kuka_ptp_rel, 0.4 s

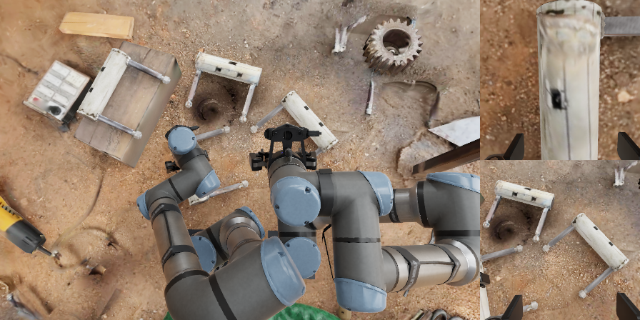R joints 1 -37 -107 -128 61 90, 264 -76 450, 49 -2 -87, 2 -100 3, 88. L joints -58 -75 -148 -46 96 13, 297 214 81, -4 10 -99, 32 -94 -11, 88. Camera 64 6 1257, 22 2 -98, 1 -100 -2

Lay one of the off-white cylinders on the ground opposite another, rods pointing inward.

L: PTP_REL {A1 0.55, A2 -4.39, A3 -1.91, A4 6.36, A5 -0.01, A6 0.55}
